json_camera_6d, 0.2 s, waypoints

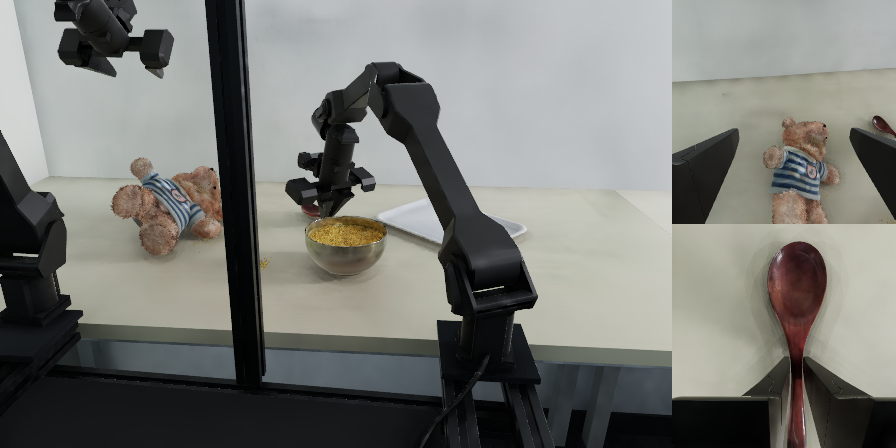R -19 -19 1132, -17 81 56, 82 -20 53, 8. L -357 -270 968, 11 32 94, 99 6 -14, 86. Camera 418, 0 -93 -37
{"right": {"position": [-0.019, -0.019, 1.132], "rotation": [-0.542, -0.553, 0.633, 0.823, -0.200, 0.531], "gripper": 0.008}, "left": {"position": [-0.357, -0.270, 0.968], "rotation": [0.105, -0.946, 0.305, 0.988, 0.064, -0.142], "gripper": 0.086}}

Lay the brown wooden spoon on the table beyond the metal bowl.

{"right": {"position": [-0.020, -0.019, 1.133], "rotation": [-0.542, -0.553, 0.633, 0.823, -0.200, 0.531], "gripper": 0.003}, "left": {"position": [-0.357, -0.270, 0.968], "rotation": [0.104, -0.947, 0.303, 0.988, 0.064, -0.141], "gripper": 0.086}}
